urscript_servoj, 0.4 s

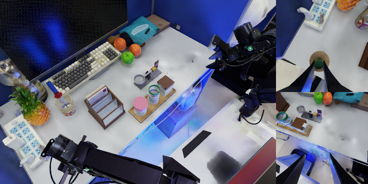R joints 2 51 50 -49 -16 -19, 255 -247 184, 58 28 -76, 44 -90 0, 56. L joints 29 78 51 -31 -2 -3, 294 475 93, 42 28 -86, 55 -84 0, 20. Camera 18 368 766, 44 -35 -83, -62 -78 0
servoj([0.0292, 0.8865, 0.8775, -0.8626, -0.2798, -0.3386]) # right
rq_move(94) # right
servoj([0.5054, 1.3545, 0.8924, -0.5339, -0.0282, -0.0497]) # left
rq_move(197) # left

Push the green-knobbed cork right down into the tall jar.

rq_move(91) # right
servoj([0.3701, 1.2324, 0.8734, -0.6559, -0.0122, -0.0321]) # left
rq_move(255) # left
